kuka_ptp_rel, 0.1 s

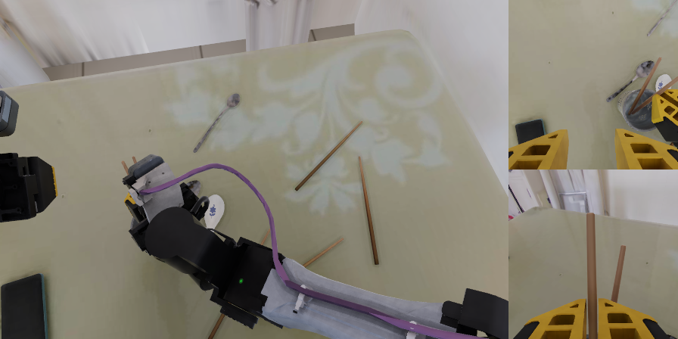R joints 59 98 57 22 18 16, 297 174 193, 72 62 -30, 60 -78 -17, 3. L joints 13 78 98 -84 6 10, 277 275 303, 45 -1 -89, 1 -100 2, 27. Camera 97 19 698, 40 -4 -92, -9 -100 0

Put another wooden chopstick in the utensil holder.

R: PTP_REL {A1 -0.03, A2 -0.05, A3 0.06, A4 -0.09, A5 -0.10, A6 0.01}
R: GRIP(30.5)
L: GRIP(27.8)
